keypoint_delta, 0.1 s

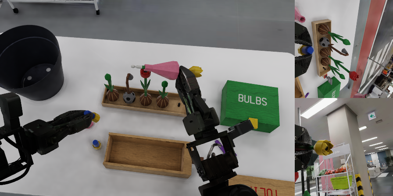R 87 578 355, -32 -21 93, -25 96 13, 8. L -168 678 271, 65 48 59, 76 -45 -47, 18. Camera 831, 0 90 43, 100 0 0

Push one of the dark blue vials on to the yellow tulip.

R500500500499504501501496499 L514471522499466516532457497
